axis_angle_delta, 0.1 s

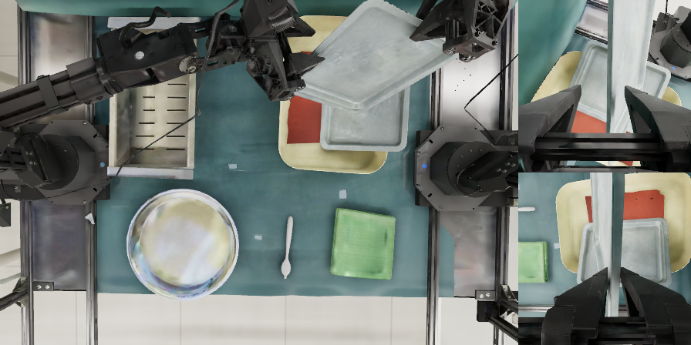R 199 -211 374, -16 44 -88, 97 -9 -22, 10. L 187 -77 328, 20 -84 -51, -94 -32 16, 39. Camera 3 -3 859, -2 1 -100, 2 -100 -1

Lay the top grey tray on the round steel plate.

right position: 0.0 0.0 0.0; gripper: 0.0
left position: -0.1 -1.9 -1.0; rotation: -0.64 -0.43 -0.63 0.5; gripper: 4.0
